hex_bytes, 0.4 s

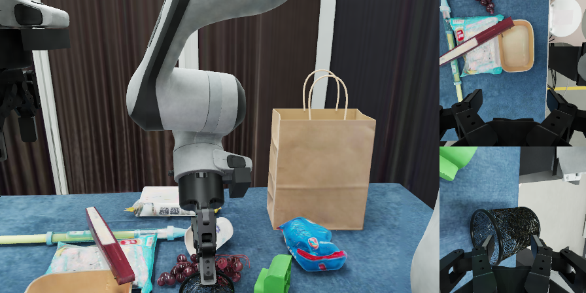R -20 370 487, 8 74 -66, 9 -67 -74, 50. L -287 167 502, 1 100 -3, 4 -3 -100, 85. Camera 462, 0 32 95, 100 0 0

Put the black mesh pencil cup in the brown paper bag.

8068067F47F17F3819E15800800800800800800004
